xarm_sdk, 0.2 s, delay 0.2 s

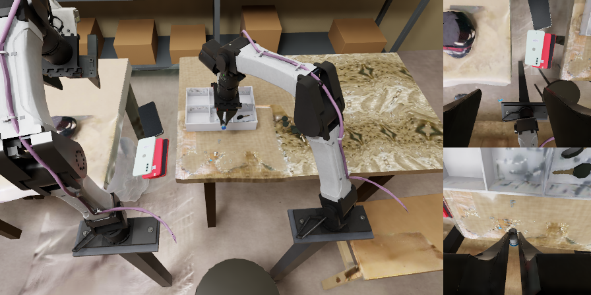R 311 -9 97, 11 10 -99, 3 -99 -10, 12. L 278 349 304, 47 2 -88, 2 -100 -1, 87. Camera -240 40 777, 55 -4 -83, -6 -100 1
right.set_servo_cartesian([311.2, -8.9, 97.5, -174.4, -6.5, 0.9])
right.set_gripper_position(119)
left.set_servo_cartesian([277.6, 348.6, 303.7, -179.4, -28.2, 0.8])
left.set_gripper_position(849)

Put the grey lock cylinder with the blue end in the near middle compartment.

right.set_servo_cartesian([371.9, -4.3, 104.5, -172.0, -9.6, -1.9])
right.set_gripper_position(56)
left.set_servo_cartesian([277.7, 348.6, 304.0, -179.4, -28.3, 0.7])
left.set_gripper_position(850)
